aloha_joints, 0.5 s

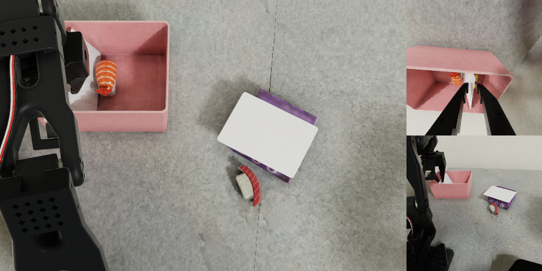R joints -17 32 -33 90 87, 239 77 67, 3 0 -100, -19 98 -1, 8. Camera -24 -98 675, 35 3 -94, 10 -100 0
[-0.296, 0.551, -0.581, 1.570, 1.523, 0.07]

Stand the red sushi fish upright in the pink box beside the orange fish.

[-0.287, 0.180, -0.562, 1.612, 1.523, 0.21]
